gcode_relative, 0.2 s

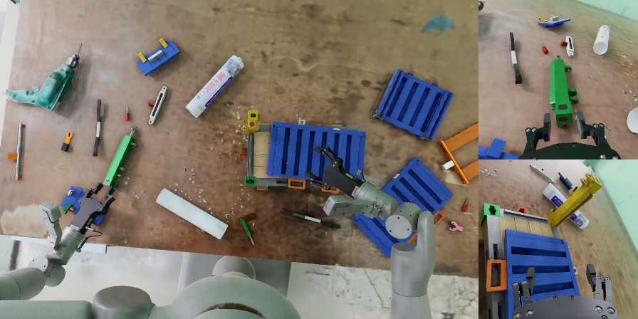R 404 -147 148, 44 81 -40, 77 -10 63, 71. L 243 425 44, 90 -27 -35, -14 -93 35, 37. Camera 265 32 1150, 12 2 -99, 16 -99 0

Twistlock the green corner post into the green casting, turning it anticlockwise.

T2 G91 G1 X5.6 Y-2.2 Z-2.3 A0.0 B0.0 C0.0 S37.9
